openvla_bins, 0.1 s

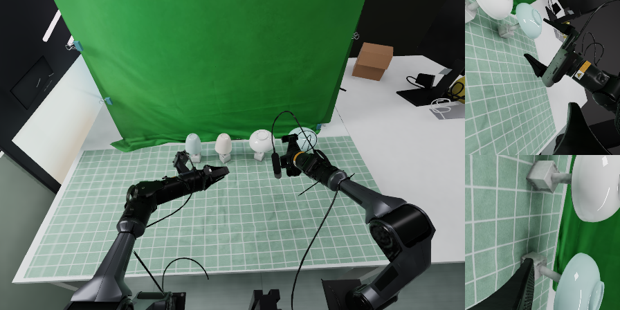R 207 -10 879, -13 -21 97, -18 -96 -23, 99. L -32 53 671, 84 -22 50, 39 -40 -83, 32. Camera 855, -2 -63 -77

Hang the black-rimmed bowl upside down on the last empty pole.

129 128 127 128 128 128 255 128 128 128 128 128 128 81
